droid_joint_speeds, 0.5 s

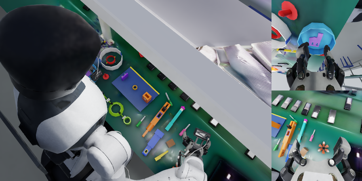R joints -106 -63 137 -113 -33 -44 65, 350 -460 164, 75 28 -60, 34 -94 0, 120. L joints 75 -21 -46 -141 43 -24 -87, 185 263 91, 0 7 -100, -100 -10 -1, 47. Camera 54 -318 1131, 24 25 -94, 71 -70 0

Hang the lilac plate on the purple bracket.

[0.00, 0.00, 0.00, 0.00, 0.00, 0.00, 0.00, 0.00, -1.10, -0.11, 1.36, 0.05, 0.13, 0.25, 0.00, 0.61]
